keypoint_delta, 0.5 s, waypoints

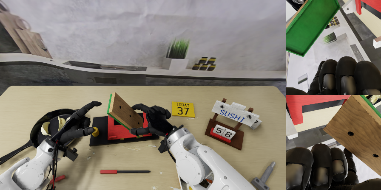R -27 471 318, -88 47 4, -1 7 -100, 69, tips -68 -118 189, -52 -211 191, -26 -129 97, -21 -133 86, 2 -125 79. L -154 441 300, 99 -16 1, -1 0 100, 83, tips -73 96 197, -49 201 201, -20 121 110, -9 124 99, -1 121 84. Camera 615, -1 72 70, 100 1 0

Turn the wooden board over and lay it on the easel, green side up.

R506510495486472455486463539t500500500i500500500 L541493500499498503498498494t500500500i500500500
